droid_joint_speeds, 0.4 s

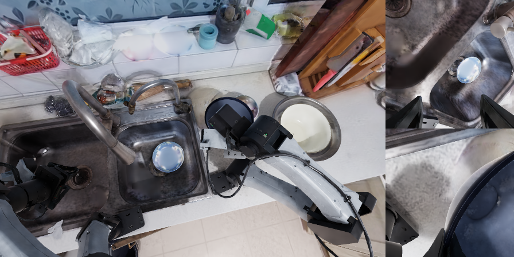R joints 26 42 47 -85 15 -42, 114 -225 321, 28 -16 -95, 87 -37 32, 5. L joints 37 64 55 -79 25 -2, 171 273 327, 28 -32 -91, 56 -71 42, 59. Camera -1 -2 907, 31 -20 -93, -37 -93 7

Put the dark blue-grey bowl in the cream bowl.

[-1.54, 0.00, 0.21, 0.18, -0.16, -0.87, 1.00, -0.01, -0.01, 0.00, 0.00, -0.01, -0.01, 0.39]
